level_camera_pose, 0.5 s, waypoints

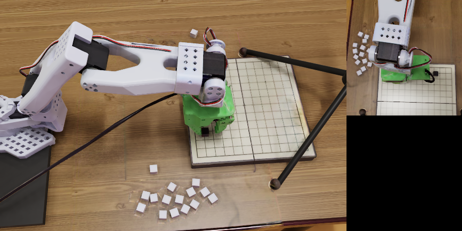R 56 492 230, 2 100 0, -100 2 -8, 21. Camera 526, 0 89 46, 100 0 0
R514623307502600500400502492021

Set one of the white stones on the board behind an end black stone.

R506615302501600500400501493023
